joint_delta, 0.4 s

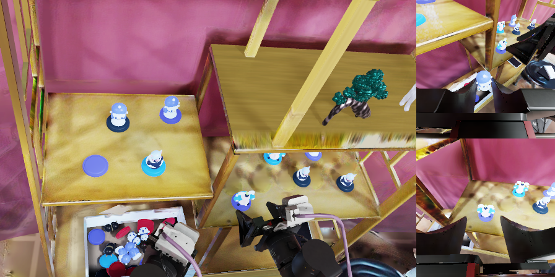R joints 25 43 55 -17 13 1, 279 -144 368, 98 20 -8, 20 -98 0, 71. L joints -50 48 60 -18 -14 -2, 223 21 376, 80 -59 -11, -60 -80 0, 30. Camera -93 195 1158, 55 -26 -79, -15 -96 22

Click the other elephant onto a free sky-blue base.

R498497493497516504501 L500500500500500500484
